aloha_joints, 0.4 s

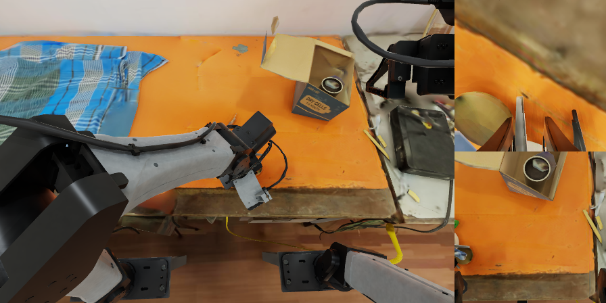R joints -14 77 98 -84 -6 -11, 272 -281 321, 47 -1 -88, -3 -100 -1, 98. L joints -49 107 61 -30 3 103, 237 -53 18, 12 -21 -97, -45 86 -25, 23. Camera 57 3 567, 41 -3 -91, -4 -100 2
[-0.848, 1.867, 1.069, -0.531, 0.045, 1.803, 0.24, -0.242, 1.337, 1.707, -1.461, -0.102, -0.184, 1.00]

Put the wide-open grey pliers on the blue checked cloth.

[-0.846, 1.873, 1.068, -0.512, 0.062, 1.799, 0.23, -0.242, 1.337, 1.707, -1.461, -0.102, -0.184, 1.00]
